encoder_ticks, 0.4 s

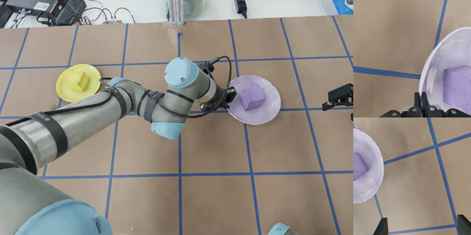R joints 53 -96 115 -104 -75 -23, 441 -450 200, 6 26 -96, -25 -93 -27, 88. L joints -117 -123 -97 -27 68 -47, 532 -166 85, 14 -50 -86, 22 -83 52, 4. Camera 171 -21 795, 41 3 -91, -1 -100 -4
2651,955,3352,870,1190,1784,88,712,644,943,1741,2823,1511,4

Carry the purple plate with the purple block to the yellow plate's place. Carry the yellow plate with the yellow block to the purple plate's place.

2638,952,3349,877,1187,1772,88,604,467,1221,1677,2867,1405,0
